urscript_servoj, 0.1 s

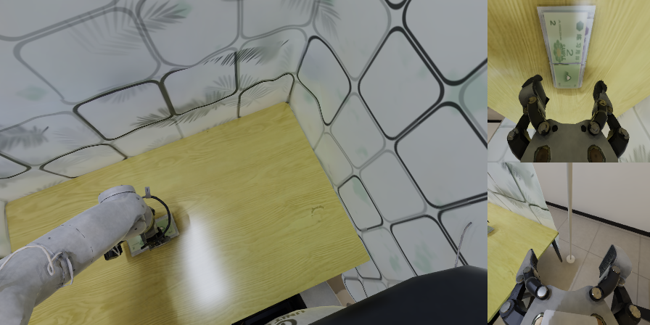R joints -54 9 35 -73 -12 -48 -19, 454 -558 305, 84 46 -28, 47 -88 -1, 120. L joints 162 67 -123 -85 -167 24 29, 415 215 43, 0 0 -100, 100 5 0, 91. Camera 217 21 912, 31 -13 -94, -38 -92 0
servoj([-0.9485, 0.1559, 0.6180, -1.2799, -0.2162, -0.8374, -0.3287]) # right
rq_move(0) # right
servoj([2.8220, 1.1614, -2.1533, -1.4873, -2.9078, 0.4188, 0.5116]) # left
rq_move(63) # left

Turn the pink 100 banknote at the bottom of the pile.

servoj([2.8789, 1.1676, -2.1976, -1.4597, -2.8931, 0.4072, 0.5337]) # left
